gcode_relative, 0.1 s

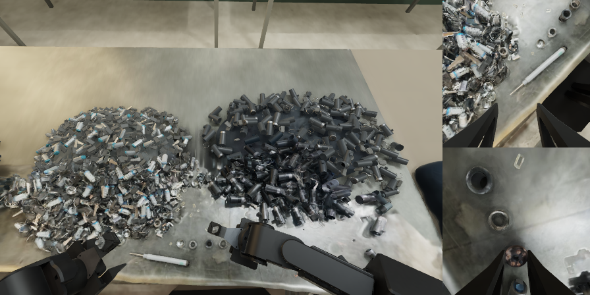R 386 -53 22, 6 17 -98, 94 -34 0, 25. L 353 239 125, 27 -32 -91, -77 -64 0, 45. Camera 361 13 646, 46 -3 -89, -1 -100 2

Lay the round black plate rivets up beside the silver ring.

T1 G91 G1 X1.1 Y-0.3 Z0.9 A0.0 B0.0 C0.0 S13.8
T2 G91 G1 X0.0 Y0.0 Z0.0 A0.0 B0.0 C0.0 S46.1
